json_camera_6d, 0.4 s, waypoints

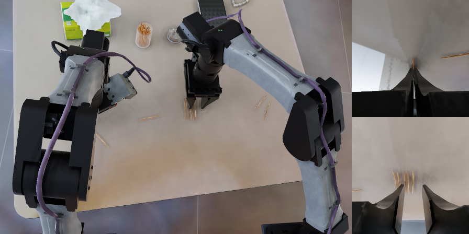R 53 -37 937, -18 36 92, 98 1 19, 28. L -237 6 871, -19 36 91, 52 82 -22, 1. Camera 859, 18 -35 -92
{"right": {"position": [0.053, -0.037, 0.937], "rotation": [-0.060, -0.934, 0.352, 0.982, 0.007, 0.188], "gripper": 0.028}, "left": {"position": [-0.237, 0.006, 0.871], "rotation": [0.831, -0.436, 0.346, 0.523, 0.824, -0.218], "gripper": 0.001}}

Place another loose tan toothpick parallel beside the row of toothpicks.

{"right": {"position": [0.072, -0.050, 0.903], "rotation": [-0.003, -0.933, 0.361, 0.984, 0.061, 0.166], "gripper": 0.028}, "left": {"position": [-0.214, -0.013, 0.829], "rotation": [0.747, -0.553, 0.369, 0.638, 0.753, -0.162], "gripper": 0.000}}
